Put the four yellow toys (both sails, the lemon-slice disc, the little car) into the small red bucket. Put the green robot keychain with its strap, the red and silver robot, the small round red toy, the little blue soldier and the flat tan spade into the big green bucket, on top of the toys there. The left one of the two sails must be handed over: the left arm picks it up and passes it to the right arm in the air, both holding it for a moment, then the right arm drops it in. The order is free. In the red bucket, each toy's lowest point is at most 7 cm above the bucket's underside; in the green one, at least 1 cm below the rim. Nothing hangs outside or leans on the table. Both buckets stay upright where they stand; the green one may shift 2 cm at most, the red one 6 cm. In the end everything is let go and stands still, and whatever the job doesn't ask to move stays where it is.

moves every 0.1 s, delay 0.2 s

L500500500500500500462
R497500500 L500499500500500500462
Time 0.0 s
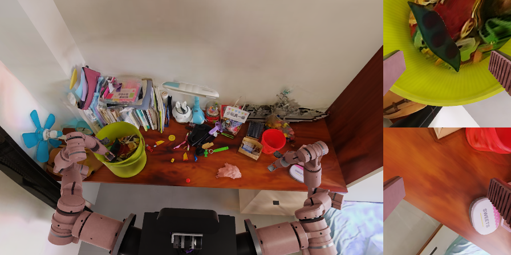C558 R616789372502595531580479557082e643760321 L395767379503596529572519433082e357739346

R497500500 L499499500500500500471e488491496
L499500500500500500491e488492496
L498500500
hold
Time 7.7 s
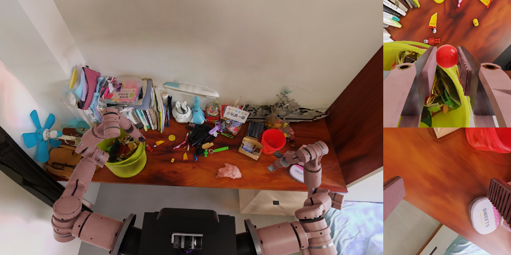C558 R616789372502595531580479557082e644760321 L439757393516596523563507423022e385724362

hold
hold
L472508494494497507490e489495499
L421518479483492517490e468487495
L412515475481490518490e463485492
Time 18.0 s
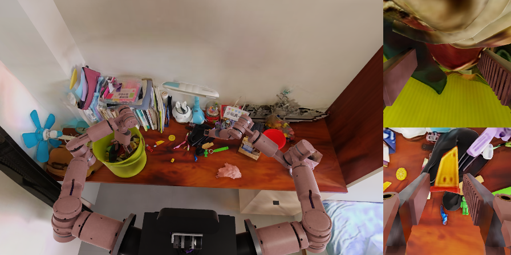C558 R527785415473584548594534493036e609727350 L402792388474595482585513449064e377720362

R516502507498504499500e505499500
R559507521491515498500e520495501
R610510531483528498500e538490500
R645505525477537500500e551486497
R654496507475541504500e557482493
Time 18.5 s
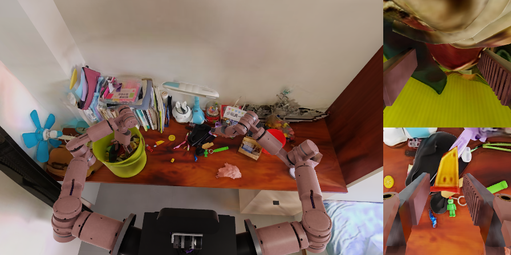C558 R544786419481588543592531476036e614726350 L402792388474595482585513449064e377720362

R642485489475540508500e557479488
R616476477479534512500e551479485
R583473476486526513500e542482484
R548480484492516509500e525488489
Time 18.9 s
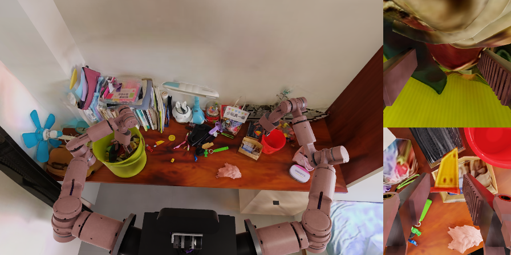C558 R604784416489598515559519422036e635719346 L402792388474595482585513449064e377720362

R518492494497506503500e508495496
R503498499
hold
hold
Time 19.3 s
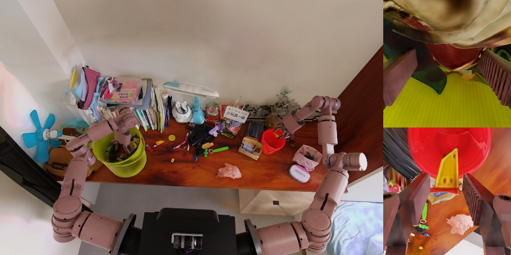C558 R622778409481598508540516410036e645714341 L402792388474595482585513449064e377720362

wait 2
R500517510500505501500e493507503
R501557525498517501500e479524508
R503592522495524499500e467536510
R501582506494518498500e473531506
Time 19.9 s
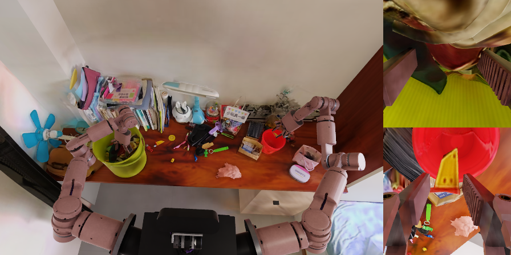C558 R622783413481598511534517408036e643717342 L402792388474595482585513449064e377720362

R499538497496507499500e487514502
R498507499
hold
hold
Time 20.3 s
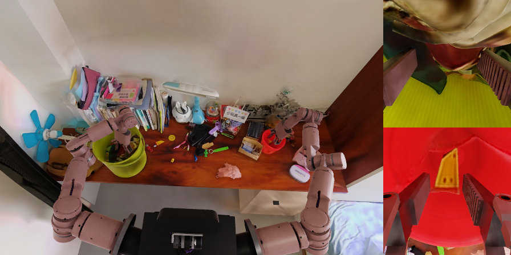C558 R623809416485599508515510402036e635726345 L402792388474595482585513449064e377720362

hold
R500505499e501503499
R500514498e500507498
R501516498e499508498
R500509498e499504499
R499502499
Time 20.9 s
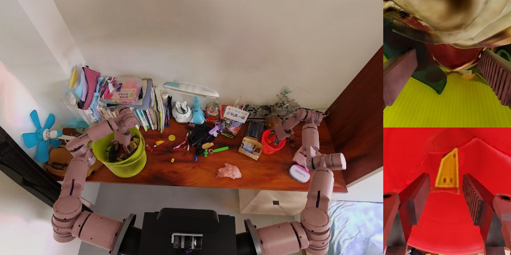C558 R623811416485598508515510402036e635728345 L402792388474595482585513449064e377720362

hold
hold
hold
R500500500500500500514
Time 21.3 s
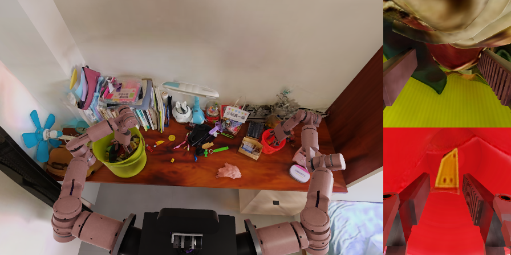C558 R622813416485598508515510402036e635729345 L402792388474595482585513449064e377720362

R500500500500500500509
R501500500500500500506
hold
hold
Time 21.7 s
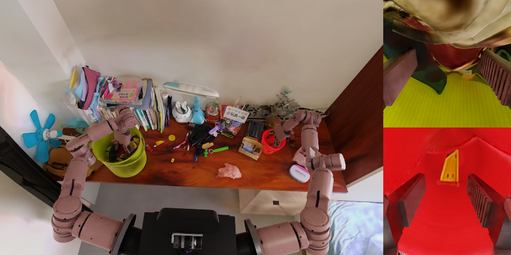C558 R622813416485598508515510402045e635729345 L402792388474595482585513449064e377720362

hold
L503496503501502498500e499499500
L510485513505507493500e495498498
L518469524511512488500e490496497
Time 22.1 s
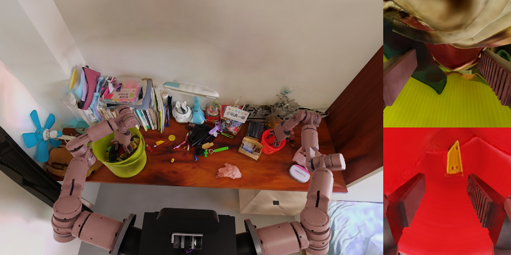C558 R622813416485598508515510402045e635729345 L403792388475595482585513449064e377720361

L522454532517516485500e485495495
L521442535521518485500e483495494
L516435534523517486500e484495493
L509436529523515488500e485496493
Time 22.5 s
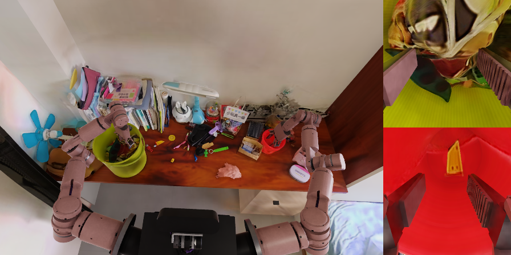C558 R622813416485598508515510402045e635729345 L410780397489599499576508436064e373719360

L503445521520511492500e487497494
L501465512513506496500e493498497
L500486504505502499500e498499499
L500498501
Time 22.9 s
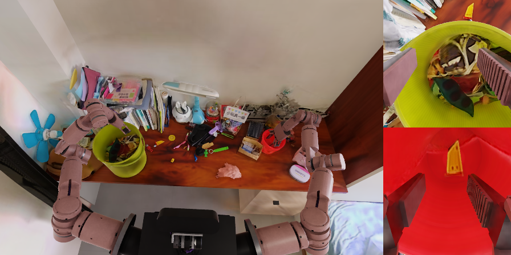C558 R622813416485598508515510402045e635729345 L416753409511594532562518424064e367717358

hold
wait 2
L503503502500499499500e501502500
L513511510499496496500e507507502
L526522519498493493500e516512505
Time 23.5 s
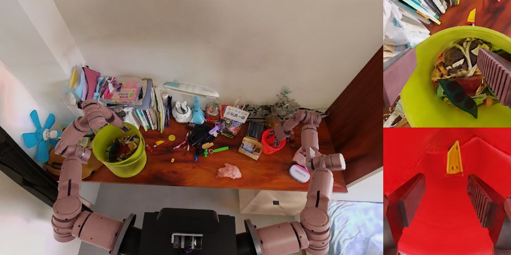C558 R622813416485598508515510402045e635729345 L415751410512593534562520424064e367717358

L537533526497490491500e523518507
L543544530496488491500e530521507
L547555532496487491500e535524506
L549563531496487492500e539527503
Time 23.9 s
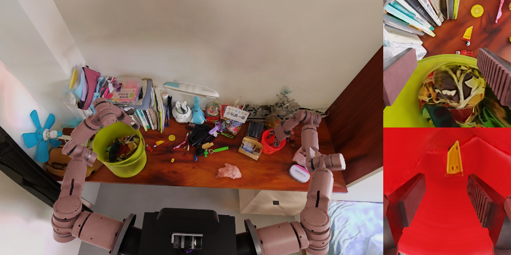C558 R622813416485598508515510402045e635729345 L428761419517593533573511432064e374722359

L548568526497487495500e542527501
L546569521499488497500e542526497
L543568514500491498500e541524494
L540563507501494499500e538522492
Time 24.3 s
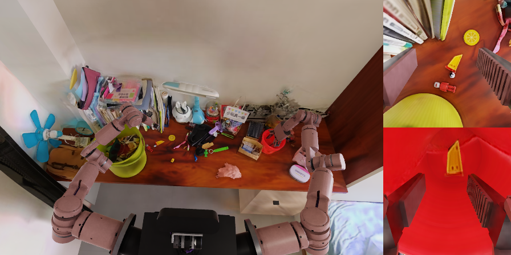C558 R622813416485598508515510402045e635729345 L446784430520592533584501446064e388732360

L536556502501496500500e535518491
L530545498501497500500e530513492
L522533496e521509493
L514519497501500501500e513505496
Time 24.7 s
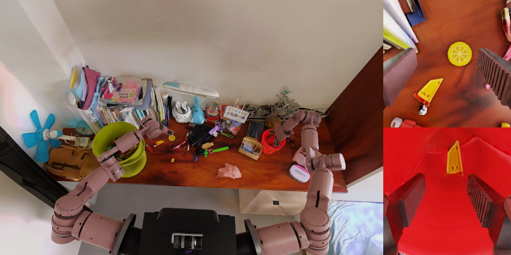C558 R622813416485598508515510402045e635729345 L464812435518591537590500456064e405741356

L505507499e505502498
L501501499
hold
hold
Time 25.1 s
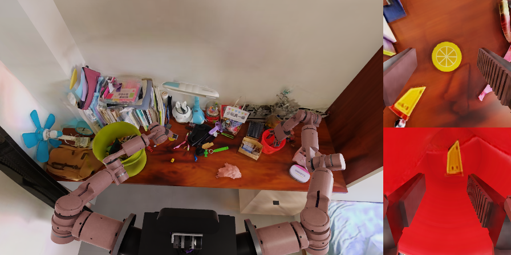C558 R622813416485598508515510402045e635729345 L469819434518591538590501457064e410743354

hold
L501506502e503499500
L502520505e510498499
L502529506e516498498
L501523504e514498498
L501510501e506499499
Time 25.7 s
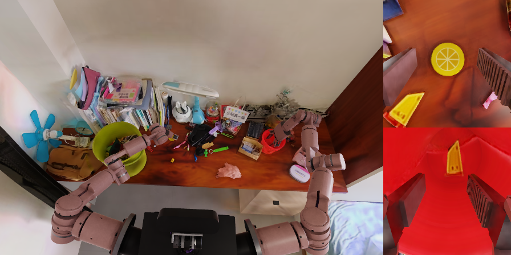C558 R622813416485598508515510402045e635729345 L469824435517591538590501457064e412743354

hold
hold
hold
hold
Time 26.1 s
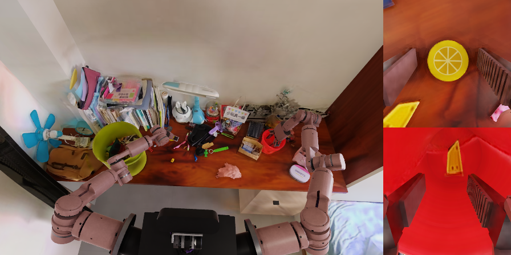C558 R622813416485598508515510402045e635729345 L469829436517591538590501457064e415743353

L500499500500500500495
L500498500500500500495
L500499500500500500491
L500500500500500500491
L500500500500500500491
L500500500500500500491
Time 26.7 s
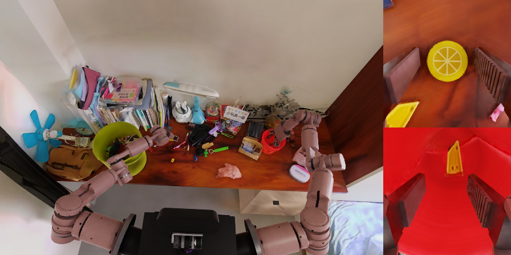C558 R622813416485598508515510402045e635729345 L470829436517591538590501457058e415743353

L500499500500500500491
L500500500500500500491
L500500500500500500491
L500500500500500500491
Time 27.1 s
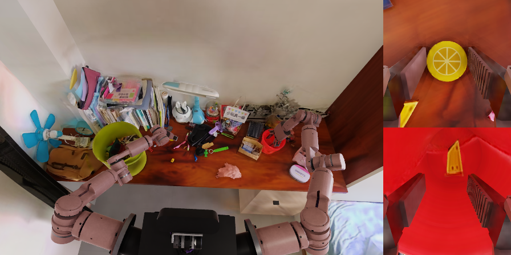C558 R622813416485598508515510402045e635729345 L470828436518591538590500457045e415743353

L500500500500500500495
L505496498500502499495e499499501
L521485495499506496495e498497502
L541470489499513492505e498494503
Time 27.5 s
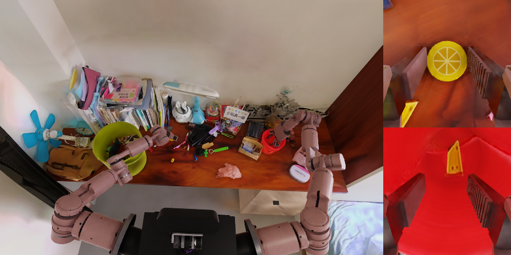C558 R622813416485598508515510402045e635729345 L471828435518591538590500456044e415743354

L557454483501519489500e495493504
L565441473502524487500e493492505
L568430463503528486500e493490506
L566423454505531485500e494488506
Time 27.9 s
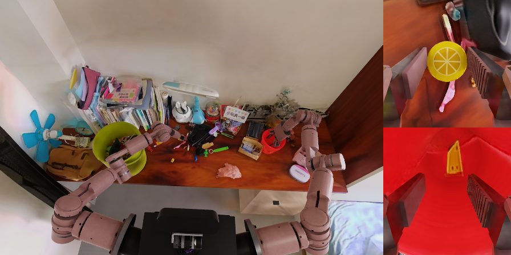C558 R622813416485598508515510402045e635729345 L490813427538587531577489437044e414740355

L557422447507532485500e493489506
L546426443508531487500e494490505
L533437446508527489500e496490504
L522452456507521492500e496493503
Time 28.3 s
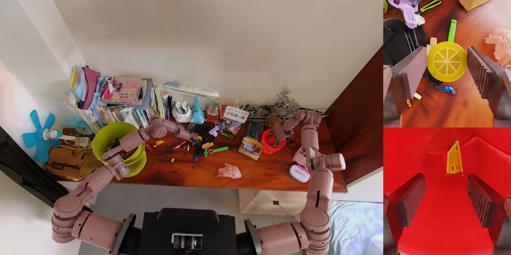C558 R622813416485598508515510402045e635729345 L515782405565575512537482409044e411736357

L511472474504512495500e498495502
L504489490502504498500e499498501
L500498498
hold
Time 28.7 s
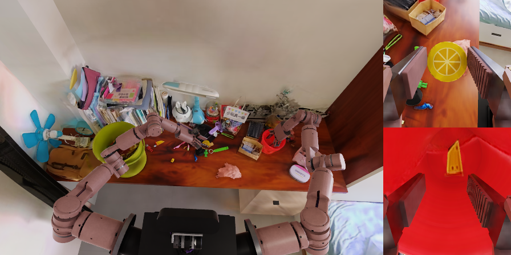C558 R622813416485598508515510402045e635729345 L522765389574567499510487401044e410733359

hold
hold
R499493500501497502500e503498500
R496476498502490506500e510494498
R494458496505482510500e517489496
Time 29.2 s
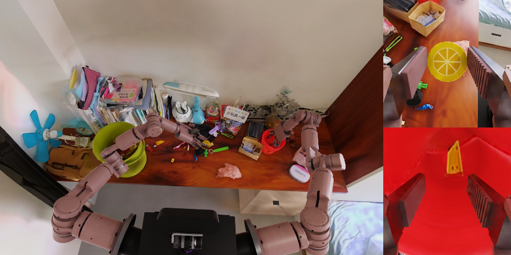C558 R622813416485598508515510402045e635729345 L522764389575567499510488401044e409733359

R494447495508477512500e522487494
R498449492508478510500e520487494
R499465494506486506500e514491495
R500486499503495502500e506496497
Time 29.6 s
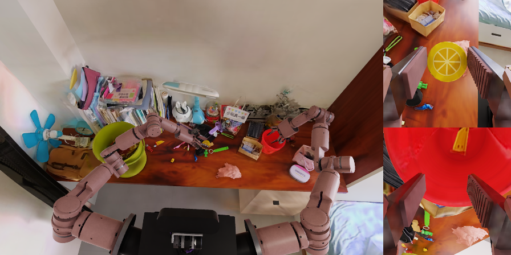C558 R620795413468594509540522411045e641725342 L522764389575567499510488401044e409733359

R501497500
hold
hold
hold
